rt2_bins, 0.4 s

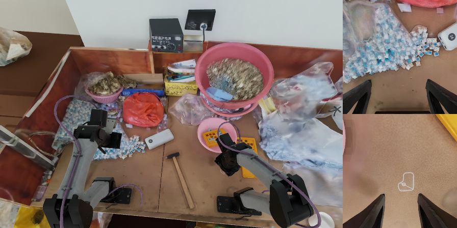R 167 -240 48, 6 -5 -100, -74 -67 -1, 44. L 204 310 174, 33 0 -94, 0 -100 0, 71. Camera -156 23 981, 55 2 -83, 8 -100 2

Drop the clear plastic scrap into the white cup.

0 128 127 122 128 128 128 131 128 128 128 128 128 128 54
